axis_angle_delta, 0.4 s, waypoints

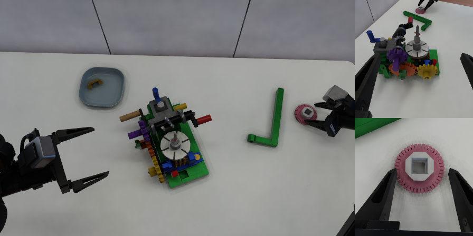R 448 -382 28, 42 57 -71, 80 -60 0, 62. L 247 177 263, 41 -88 -22, -91 -42 -1, 97. Camera 71 4 894, 38 1 -93, 3 -100 0

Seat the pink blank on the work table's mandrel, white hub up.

right position: 0.2 0.7 -0.7; rotation: -0.04 0.94 0.33 0.5; gripper: 3.7
left position: 0.0 0.0 0.0; gripper: 9.7
